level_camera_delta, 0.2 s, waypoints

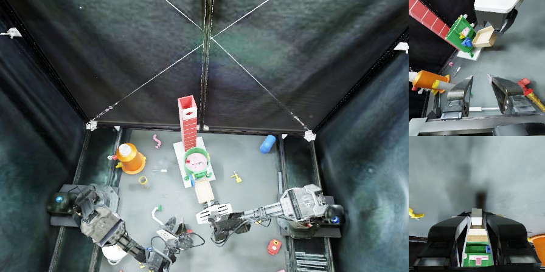R 69 1157 226, -14 87 48, -96 1 -29, 13. L -66 1151 168, 28 34 90, 66 61 -43, 34. Camera 1226, 4 90 44, 100 -4 0

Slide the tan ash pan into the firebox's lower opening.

R499500511500499500487 L499502498501501499499
